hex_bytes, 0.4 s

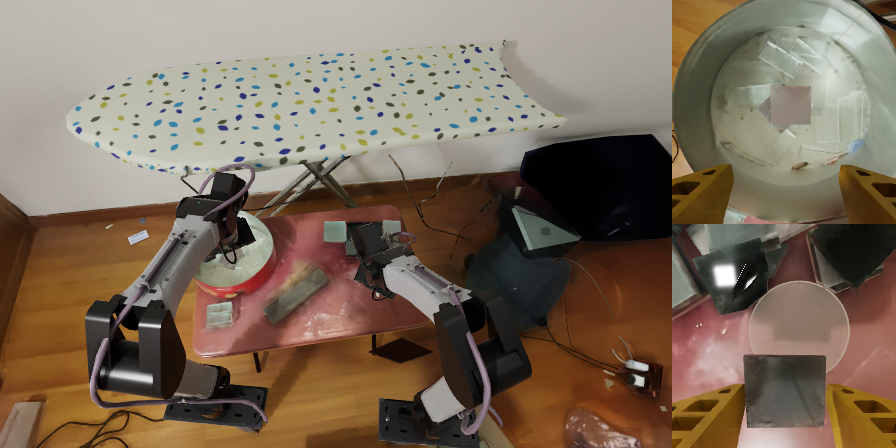R 127 816 395, 11 93 36, 89 6 -44, 48. L -241 719 437, -21 92 34, 86 1 51, 63. Camera 868, 2 82 57, 100 -2 0

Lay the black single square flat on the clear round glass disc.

7EE80480D7ED7FA804867800800800800800800580
